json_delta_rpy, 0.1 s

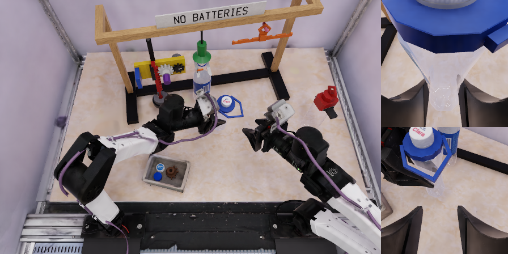R 240 -135 250, 79 58 -18, 59 -80 0, 44. L 318 -52 178, 32 -93 -17, -94 -30 -14, 33. Camera -157 16 960, 49 4 -87, 1 -100 -4

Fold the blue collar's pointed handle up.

{"right": {"grip": 0.51}, "left": {"position": {"x": 0.7, "y": -2.3, "z": -4.1}, "rotation": {"roll": -0.3, "pitch": 1.2, "yaw": -1.6}, "grip": 0.00}}
